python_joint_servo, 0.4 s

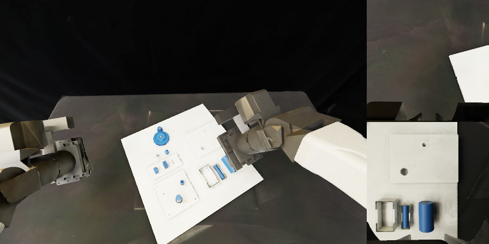R joints 17 98 77 -50 -2 -8, 328 -151 90, 30 13 -95, 42 -91 1, 52. L joints 9 81 60 -34 0 0, 329 300 113, 57 9 -82, 15 -99 0, 21. Camera 173 26 553, 56 -3 -83, -7 -100 -1
right.servo_j([0.296, 1.703, 1.337, -0.875, -0.039, -0.137])
right.gripper.move(0.052)
left.servo_j([0.150, 1.410, 1.050, -0.596, -0.003, -0.001])
left.gripper.move(0.021)

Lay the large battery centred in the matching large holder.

right.servo_j([0.306, 1.806, 1.272, -0.712, -0.031, -0.121])
left.gripper.move(0.022)
